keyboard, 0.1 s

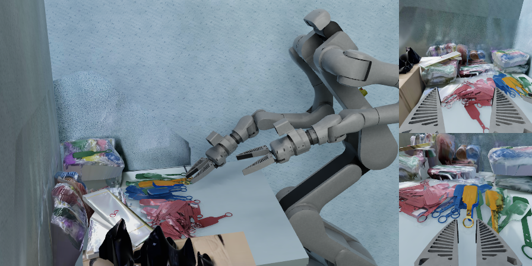R -33 851 1788, -73 53 -42, -50 0 87, 41. L 148 658 1488, -93 37 -9, -8 2 100, 119. Camera 900, 0 34 94, 100 0 0

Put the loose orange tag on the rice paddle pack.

R> a4 f5 s3 z2
